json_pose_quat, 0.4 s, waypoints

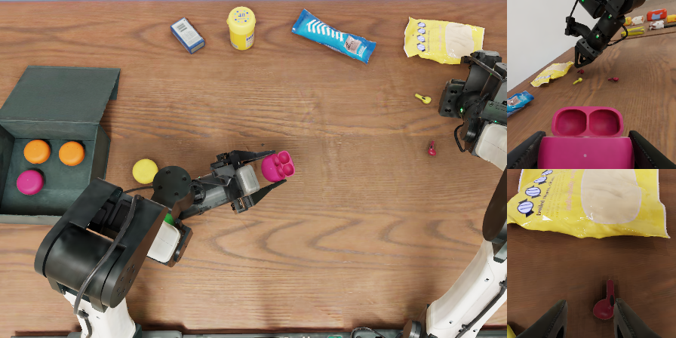R 506 -394 48, 77 -9 -64, -12 -99 -1, 30. L 298 -10 138, 37 -93 -2, -91 -35 -23, 49. Camera 31 31 906, 33 -1 -94, -1 -100 1
{"right": {"position": [0.506, -0.394, 0.048], "rotation": [0.022, 0.903, -0.056, 0.426], "gripper": 0.030}, "left": {"position": [0.298, -0.010, 0.138], "rotation": [0.326, 0.540, -0.467, 0.620], "gripper": 0.049}}

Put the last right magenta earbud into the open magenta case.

{"right": {"position": [0.505, -0.396, 0.042], "rotation": [0.027, 0.903, -0.073, 0.423]}, "left": {"rotation": [0.326, 0.540, -0.468, 0.619], "gripper": 0.038}}
